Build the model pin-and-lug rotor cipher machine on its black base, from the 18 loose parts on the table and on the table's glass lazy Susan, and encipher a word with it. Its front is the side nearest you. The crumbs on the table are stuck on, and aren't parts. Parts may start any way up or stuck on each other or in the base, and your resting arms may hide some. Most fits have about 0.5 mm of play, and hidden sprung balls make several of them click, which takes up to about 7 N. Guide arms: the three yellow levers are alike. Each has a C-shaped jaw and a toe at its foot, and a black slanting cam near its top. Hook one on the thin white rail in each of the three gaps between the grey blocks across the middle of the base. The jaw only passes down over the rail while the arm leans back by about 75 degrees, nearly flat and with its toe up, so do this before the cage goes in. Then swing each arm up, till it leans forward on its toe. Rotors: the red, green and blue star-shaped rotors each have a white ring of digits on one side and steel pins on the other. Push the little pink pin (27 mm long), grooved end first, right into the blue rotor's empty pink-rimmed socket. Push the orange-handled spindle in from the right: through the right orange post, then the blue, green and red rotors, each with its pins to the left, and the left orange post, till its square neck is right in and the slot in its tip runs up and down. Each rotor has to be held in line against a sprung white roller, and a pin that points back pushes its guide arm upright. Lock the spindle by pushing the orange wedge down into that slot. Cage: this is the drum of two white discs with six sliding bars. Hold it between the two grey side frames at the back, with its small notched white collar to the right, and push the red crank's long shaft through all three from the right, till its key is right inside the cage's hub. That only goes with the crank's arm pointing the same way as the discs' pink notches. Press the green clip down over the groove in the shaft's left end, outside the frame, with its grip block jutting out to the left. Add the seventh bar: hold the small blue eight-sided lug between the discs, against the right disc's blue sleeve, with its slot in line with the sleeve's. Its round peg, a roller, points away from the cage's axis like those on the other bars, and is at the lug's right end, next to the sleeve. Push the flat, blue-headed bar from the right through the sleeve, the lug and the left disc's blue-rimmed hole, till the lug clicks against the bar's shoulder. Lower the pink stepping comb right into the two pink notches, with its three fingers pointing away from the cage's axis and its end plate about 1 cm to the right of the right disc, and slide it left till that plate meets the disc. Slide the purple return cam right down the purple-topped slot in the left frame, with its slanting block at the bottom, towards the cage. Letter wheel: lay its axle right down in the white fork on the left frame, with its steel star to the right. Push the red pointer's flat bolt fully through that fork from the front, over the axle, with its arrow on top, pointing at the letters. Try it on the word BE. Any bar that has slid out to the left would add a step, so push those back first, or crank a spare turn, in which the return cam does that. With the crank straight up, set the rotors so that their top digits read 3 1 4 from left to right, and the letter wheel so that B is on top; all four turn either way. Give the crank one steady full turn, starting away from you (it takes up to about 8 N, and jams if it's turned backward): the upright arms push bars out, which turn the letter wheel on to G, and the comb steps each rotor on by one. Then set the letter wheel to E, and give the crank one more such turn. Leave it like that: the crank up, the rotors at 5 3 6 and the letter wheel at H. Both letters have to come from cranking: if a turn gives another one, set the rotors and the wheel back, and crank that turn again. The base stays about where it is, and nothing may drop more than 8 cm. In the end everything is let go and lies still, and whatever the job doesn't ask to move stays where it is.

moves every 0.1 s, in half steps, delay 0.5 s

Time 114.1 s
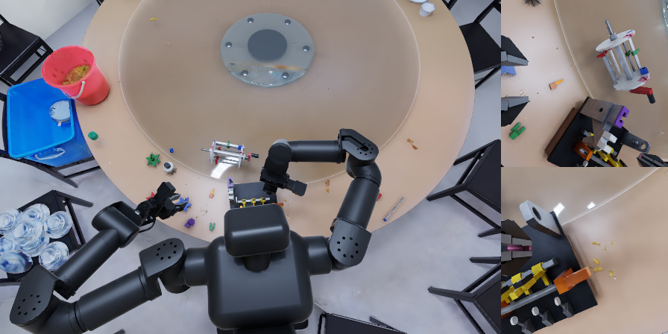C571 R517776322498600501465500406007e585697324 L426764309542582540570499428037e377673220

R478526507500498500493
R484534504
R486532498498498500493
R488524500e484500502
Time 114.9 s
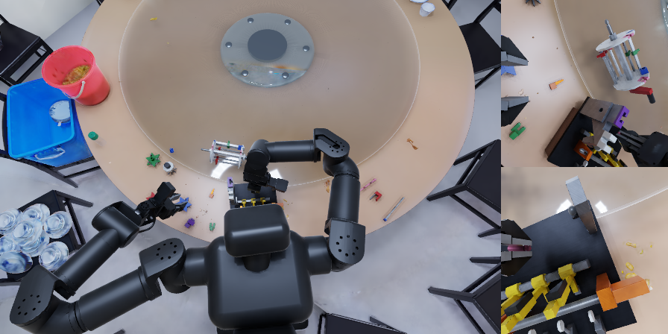C571 R502787326497600501472501404007e568702327 L426764309542582540570499428037e377673220

R496512498
R494510500
R496510500
R496510500
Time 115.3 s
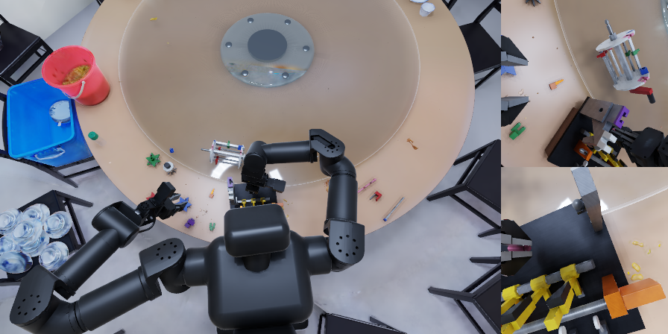C571 R500791326497600501473500404007e565702328 L426764309542582540570499428037e377673220

R498506500e492492502
Re494490502
hold
hold
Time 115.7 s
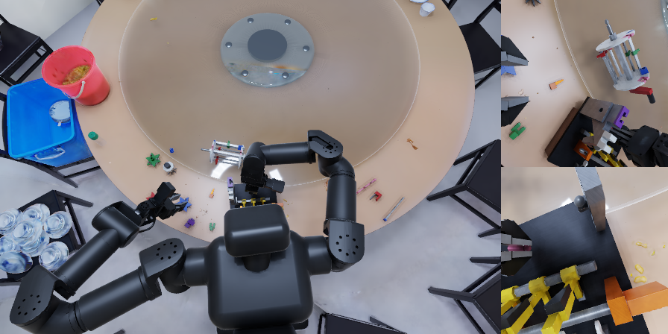C571 R499793326497600502474501404007e565703327 L426764309542582540570499428037e377673220

hold
R500510498
R500518500
R502520498
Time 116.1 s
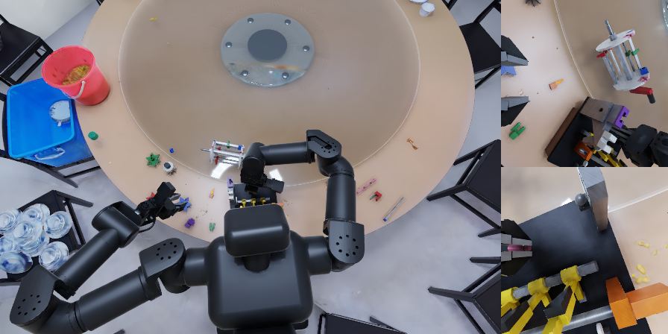C571 R499794326497600502474501404007e564703328 L426764309542582540570499428037e377673220

R500512498
R500510498
R500512500
R500512500
R500508500
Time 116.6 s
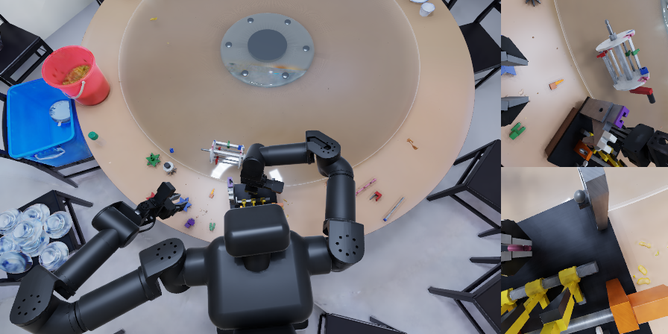C571 R499796326497600502474501403007e564704327 L426764309542582540570499428037e377673220

R500508500500500498493
R500510500
R502510500
R502506500
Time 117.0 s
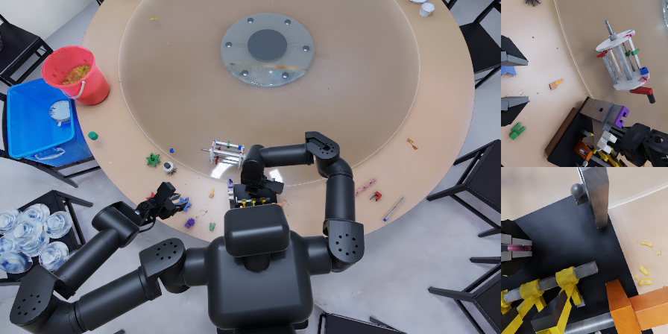C571 R499798326497600502474501404007e563705327 L426764309542582540570499428037e377673220

hold
hold
hold
R500500500498500500520
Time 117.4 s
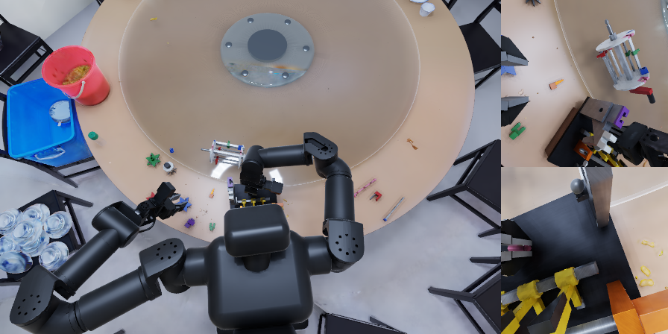C571 R499799326498600502474501403007e562706327 L426764309542582540570499428037e377673220

R498498498498500500520
R500498500500500500516
R500498500500500500505
R500478502
R500458502
R506436502496506502500
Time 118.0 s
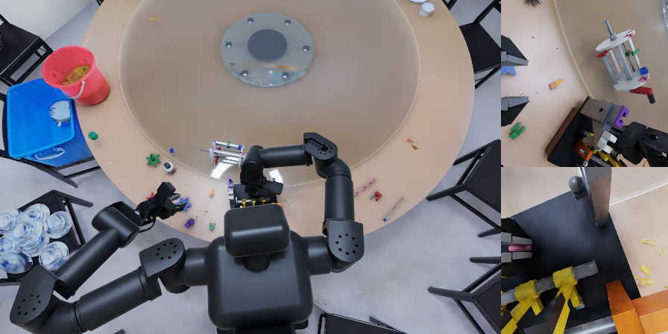C571 R499800326498600501474500404016e562706327 L426764309542582540570499428037e377673220

R512424500492512502500
R518434501486522502500
R522448497480528503500
R526460499478530501500
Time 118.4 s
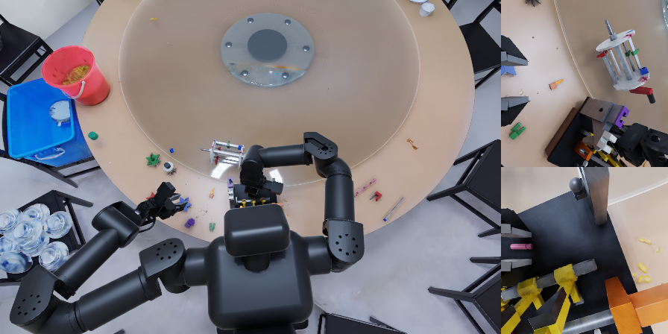C571 R499797325498600500474500404026e563705327 L426764309542582540570499428037e377673220

R526466499478532501500
R528472499478532503500
R528474497476532503500
R526474495476532501500
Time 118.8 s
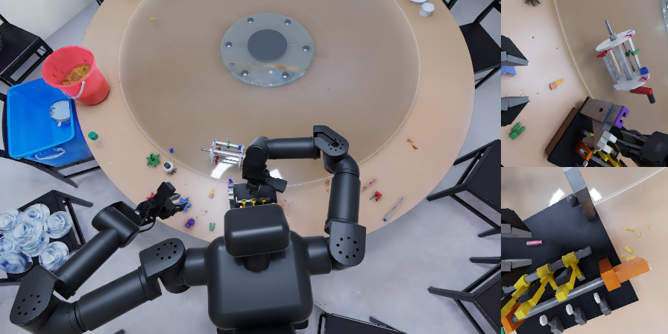C571 R502784323496599491463490408026e568698328 L426764309542582540570499428037e377673220

R526478495478530501500
R528482495478530501500
R528482495476532501500
R528484495476532503500
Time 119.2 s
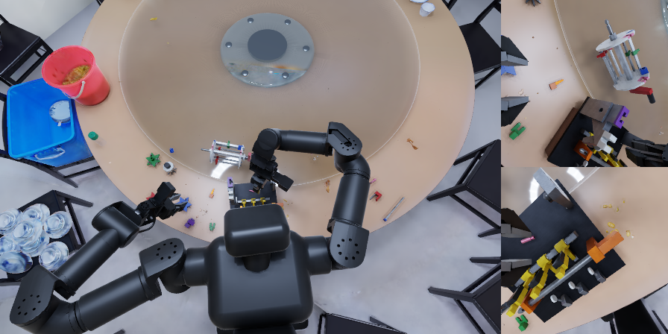C571 R507777322491596474443474422026e577694327 L426764309542582540570499428037e377673220

R526486495476532503500
R526488493476532501500
R526492493476530501500
R526494493476530501500
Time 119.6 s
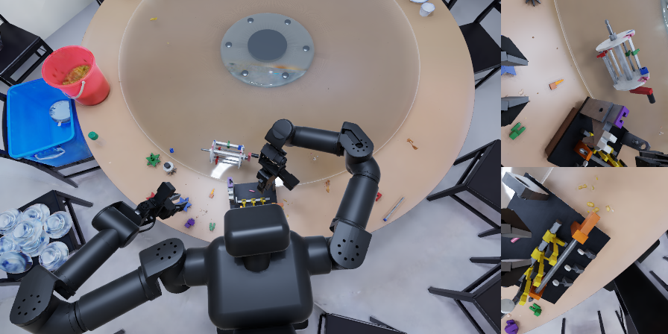C571 R511772320482590460428460443026e585693324 L426764309542582540570499428037e377673220

R526494493476532501500
R526498491476532501500
R526500489476532501500
R524502489474530503500
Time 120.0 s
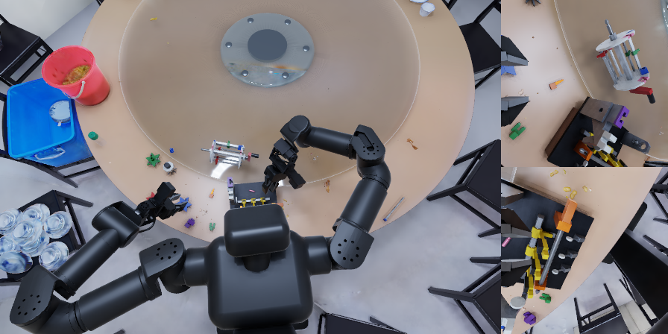C571 R516768318470581450419451469026e593693321 L426764309542582540570499428037e377673220

R524502489474530503500
R524506489474532501500
R524506489476532501500
R524508489476530501500
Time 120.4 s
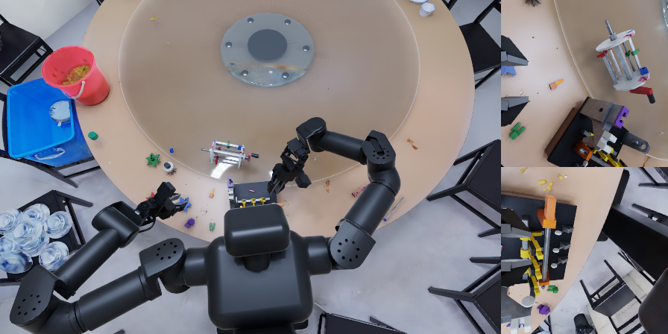C571 R521767317457572445415447497026e601693316 L426764309542582540570499428037e377673220

R522510489474530503500
R522512489474532503500
R524516489474532501500
R522516489474530501500
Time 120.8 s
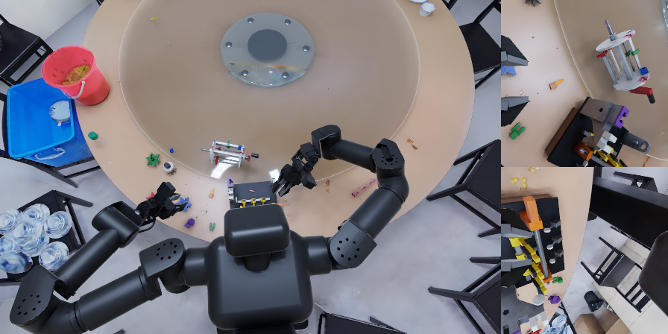C571 R525767315443560444419448526026e608695310 L426764309542582540570499428037e377673220

R522518489474530501500
R522520489476532501500
R522520487476532501500
R520522487474530503500
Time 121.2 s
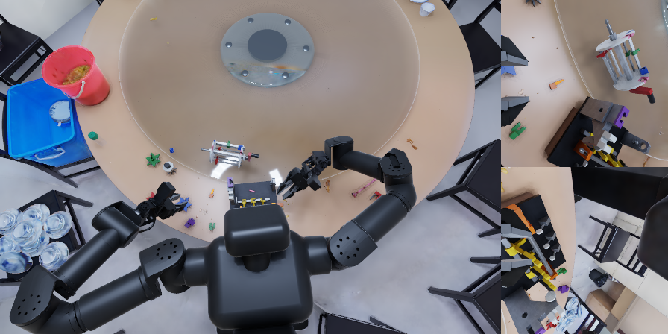C571 R530769313430549449429453553026e615698303 L426764309542582540570499428037e377673220

R518524487474530503500
R518528487474530501500
R518528487474532501500
R514528488474530501500
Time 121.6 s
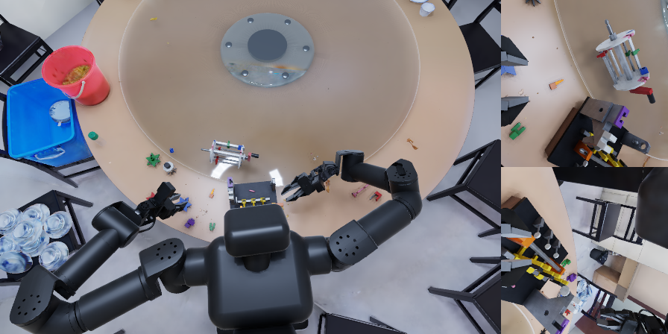C571 R534772312418540458444464575026e619700296 L426764309542582540570499428037e377673220

R512528488478526501500
R508520490484518500500
R502516492488514500500
R498514496492512502500
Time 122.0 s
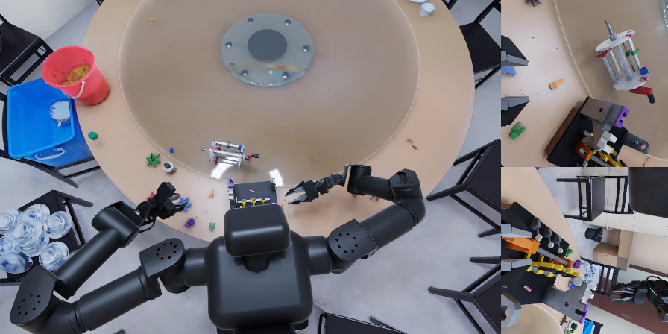C571 R537776310410532471464479591026e622702291 L426764309542582540570499428037e377673220

R496514494492508502500
R496512494492508500500
R496510496494508500500e504506490
R498508496494508500500
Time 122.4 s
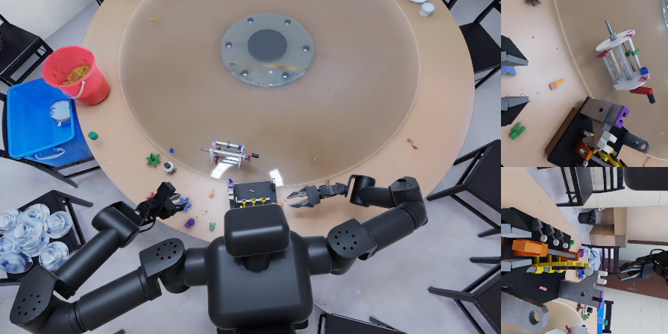C571 R539781309406528483480492598026e624704287 L426764309542582540570499428037e377673220

R496508498494508500500
R496506498496506500500
hold
hold
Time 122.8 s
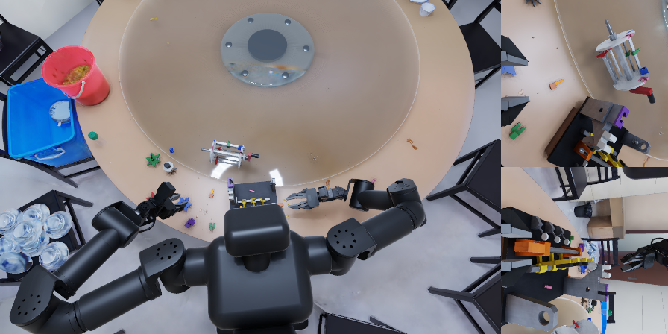C571 R538784308404526487486497599026e623706287 L426764309542582540570499428037e377673220

hold
hold
R484506498498500502513
R470510497498500502513
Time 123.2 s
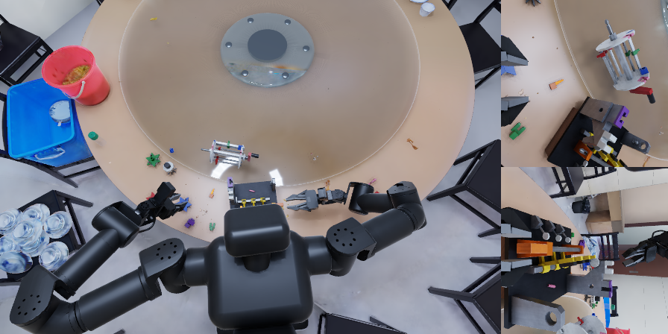C571 R538785307404526491490500600026e624707286 L426764309542582540570499428037e377673220

R468512497500500502509
R480506497
R486506496
R484504498
R484502498
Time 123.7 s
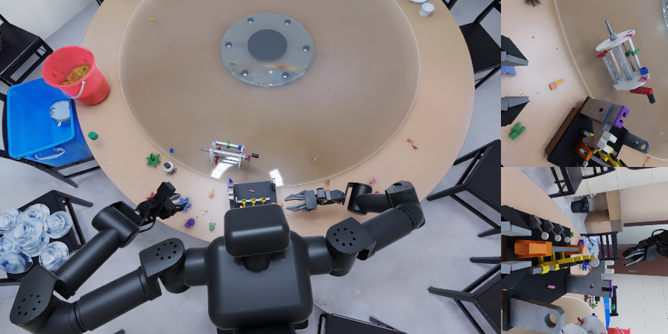C571 R536786307404525491491501600034e623708286 L426764309542582540570499428037e377673220

R488502500
R492502500
R492502500
R492502500
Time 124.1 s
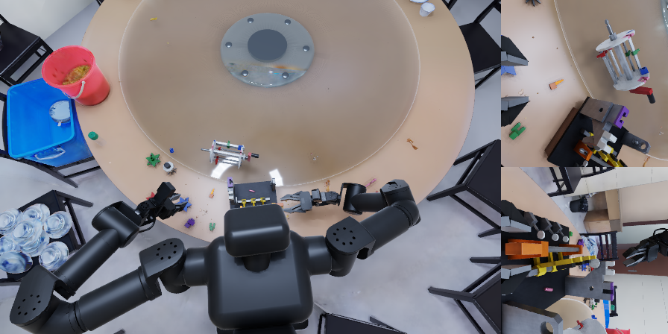C571 R531788307403525491491501600039e621710288 L426764309542582540570499428037e377673220

R490502498
R490502498
R494500500
hold
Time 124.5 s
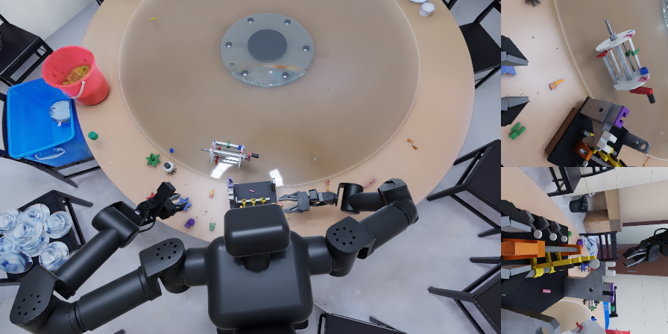C571 R529788306403525491491501600039e620711289 L426764309542582540570499428037e377673220

hold
hold
R500498500500498502461
R500500500500498502460
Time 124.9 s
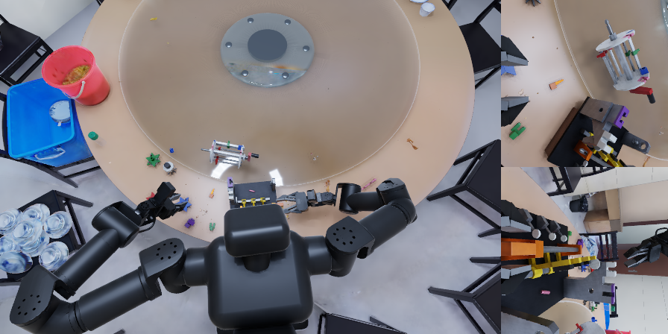C571 R527789306403525491491501600039e619712290 L426764309542582540570499428037e377673220

R500500502500500500474
R500500500500500500486
R500500498500500500486
R500500500500500500486
hold
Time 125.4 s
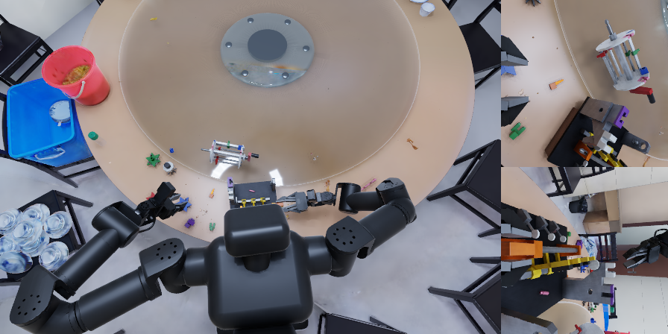C571 R527789306403524490490501600020e619712290 L426764309542582540570499428037e377673220

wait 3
R506500500
R514500500
R520500501
R520500501
R522502501
R524502501
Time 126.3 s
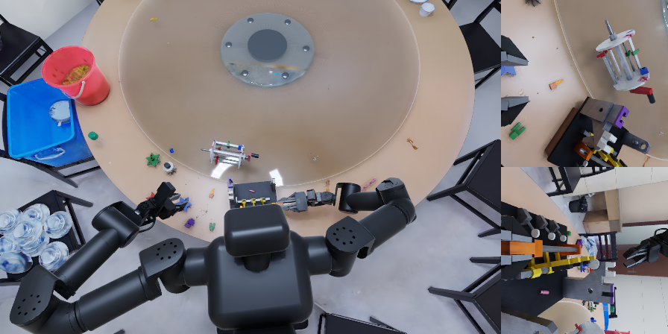C571 R527789306403524491491501600014e619712290 L426764309542582540570499428037e377673220

R522502501
R518502501
R516502500
R514502500
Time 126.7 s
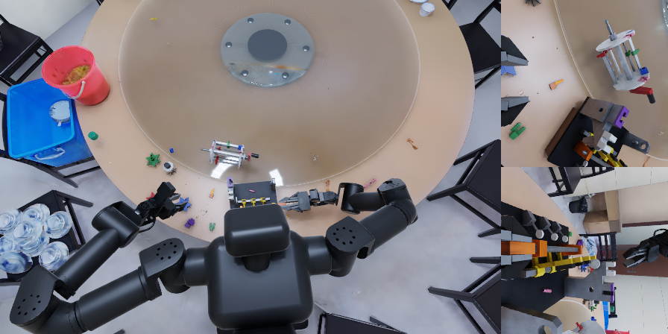C571 R530788307403524491490501600014e620711289 L426764309542582540570499428037e377673220

R512502500
R512502500
R514502500
R510502500
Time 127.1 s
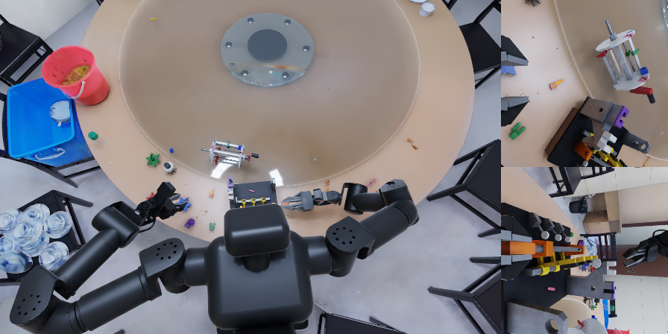C571 R534788307403524490490500600014e620711289 L426764309542582540570499428037e377673220

R506502500
hold
hold
hold
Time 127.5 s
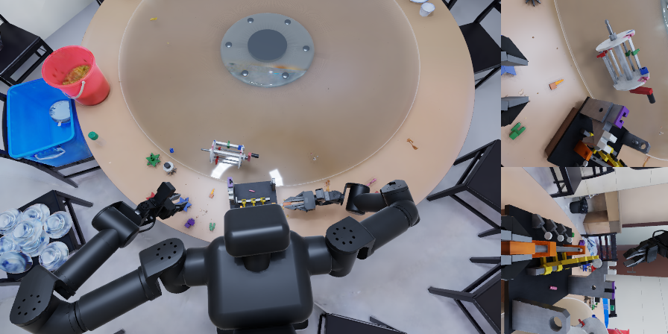C571 R536788307403524490490500600014e621711288 L426764309542582540570499428037e377673220

R528502501
R554502504
R564502506
R562502504
R560502504
R562502506
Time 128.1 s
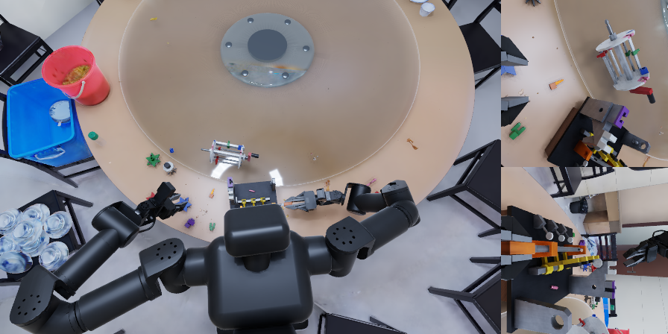C571 R538788307403524490490500600014e621711288 L426764309542582540570499428037e377673220

R558502504
R548502503
R538502503
R520502501
